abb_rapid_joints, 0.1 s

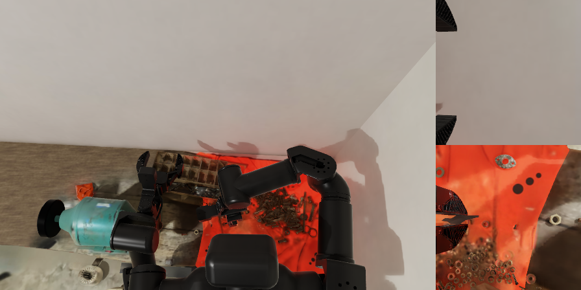R joints -97 -13 106 -115 -91 74 -3, 271 -12 68, -4 -1 -100, 98 18 -4, 12. L joints 0 10 12 -158 24 77 2, 481 228 299, 96 -14 -25, -14 -99 1, 105. Camera 16 56 1249, 45 -2 -89, -5 -100 0
T_ROB_R: MoveAbsJ [-97.3,-13.0,106.3,-114.8,-91.2,74.4,-3.1], vmax, fine, tool0;
T_ROB_R: g_MoveTo 11.8;
T_ROB_L: MoveAbsJ [-0.1,9.5,12.3,-157.9,23.6,77.5,1.6], vmax, fine, tool0;
T_ROB_L: g_MoveTo 105.2;

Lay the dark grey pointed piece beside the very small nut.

T_ROB_R: MoveAbsJ [-99.9,-14.4,108.9,-114.9,-87.3,75.6,2.0], vmax, fine, tool0;
T_ROB_R: g_MoveTo 0.0;
